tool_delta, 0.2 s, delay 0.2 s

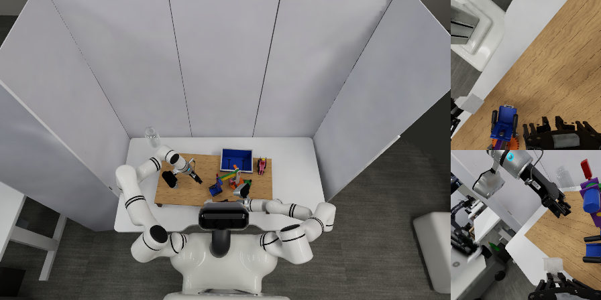R -31 1311 405, -84 52 15, 47 57 68, 13. L -124 1306 555, 28 96 9, -63 12 77, 18. Camera 1510, 2 87 48, 100 -2 0

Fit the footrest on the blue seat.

R500506461504509535487 L500500500
